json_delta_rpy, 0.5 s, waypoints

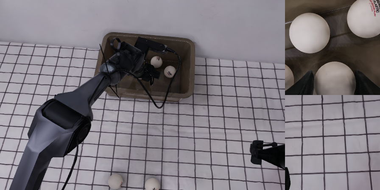R 274 -293 144, 49 1 -87, 1 -100 -1, 100. L 544 70 31, 41 -9 -91, -25 -97 -2, 39. Camera 2 8 815, 50 5 -86, 11 -99 0

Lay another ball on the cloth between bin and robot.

{"right": {"position": {"x": -0.1, "y": -0.2, "z": 0.0}, "rotation": {"roll": -0.1, "pitch": 0.0, "yaw": 0.0}}, "left": {"position": {"x": -0.7, "y": -0.5, "z": 9.9}, "rotation": {"roll": 0.2, "pitch": 0.6, "yaw": -0.1}, "grip": 0.35}}
